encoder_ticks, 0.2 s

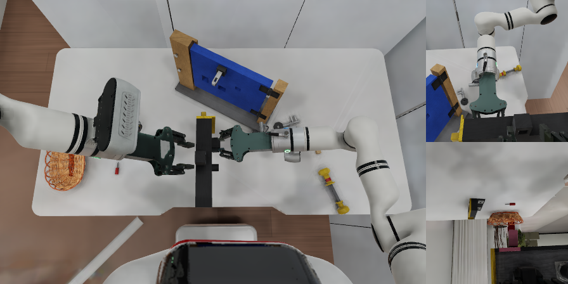R joints 25 106 -96 -59 -71 -79 259, 312 0 216, 1 97 -26, -100 1 0, 20. L joints -36 -63 97 110 66 75 220, 258 66 350, -1 -70 -71, -100 1 0, 38. Camera 147 19 872, 25 -1 -97, -2 -100 1
2338,3255,958,1380,1240,1145,4994,20,1635,1337,3152,3302,2797,2899,4555,38

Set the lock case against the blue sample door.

2338,3255,958,1381,1240,1145,4994,0,1643,1304,3188,3330,2849,2858,4537,38
